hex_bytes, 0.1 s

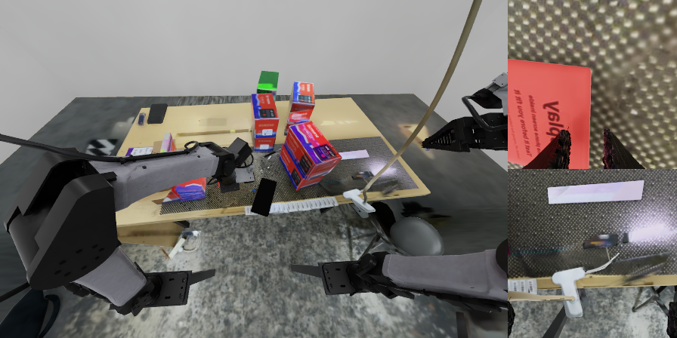R 475 249 242, -5 89 46, 100 2 6, 94. L -91 523 269, -6 97 25, 26 26 -93, 22. Camera 546, 1 84 54, 100 -2 0

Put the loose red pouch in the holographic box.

80080080080080080000080F7FF7EE8068087FFC55
